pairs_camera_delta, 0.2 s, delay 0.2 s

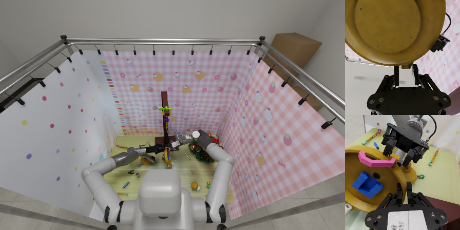R -43 266 1108, -92 38 1, -32 -80 50, 8. L -70 251 1052, 98 -17 -11, -1 -55 84, 23. Camera 1173, 1 -69 -72

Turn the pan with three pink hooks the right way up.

R: position x=+0 y=+0 z=+0 grip=-8 | L: position x=-15 y=+3 z=+2 rotation rx=-0.1 ry=-0.2 rz=-0.1 grip=+1
